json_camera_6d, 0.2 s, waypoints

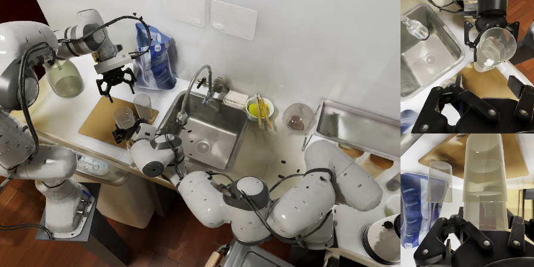R -308 -45 1304, -45 -48 75, -87 42 -26, 75. L -312 -143 1271, 25 83 49, -88 41 -24, 88. Camera 1222, 0 -53 -85
{"right": {"position": [-0.308, -0.045, 1.304], "rotation": [0.189, 0.769, 0.611, -0.871, 0.418, -0.257], "gripper": 0.075}, "left": {"position": [-0.312, -0.143, 1.271], "rotation": [0.407, 0.372, -0.834, -0.878, 0.413, -0.245], "gripper": 0.088}}

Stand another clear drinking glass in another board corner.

{"right": {"position": [-0.308, -0.046, 1.304], "rotation": [0.187, 0.769, 0.611, -0.871, 0.417, -0.259], "gripper": 0.034}, "left": {"position": [-0.322, -0.140, 1.255], "rotation": [0.368, 0.398, -0.840, -0.906, 0.358, -0.227], "gripper": 0.089}}
